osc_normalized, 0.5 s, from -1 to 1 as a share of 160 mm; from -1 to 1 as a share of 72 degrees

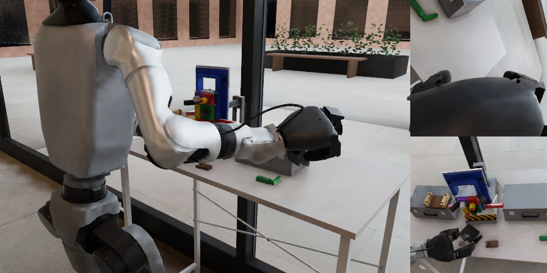R 276 -374 150, 80 4 -60, 55 -44 71, 75, tips -29 42 129, -32 129 127, -56 47 56. L 288 57 37, 63 -34 -70, -33 -93 16, 71, tips 15 36 126, 15 118 132, 44 34 51. Camera -389 -638 381, 72 62 -30, 65 -76 0

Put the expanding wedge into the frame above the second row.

[0.000, 0.000, 0.000, 0.000, 0.000, 0.000, -0.68, 0.000, 0.000, 0.000, 0.000, 0.000, 0.000, 0.000, 0.000, 0.000, 0.021, -0.001, -0.052, 0.002, 0.005, 0.001, -0.60, 0.000, 0.000, 0.000, 0.000, 0.000, 0.000, 0.000, 0.000, 0.000]
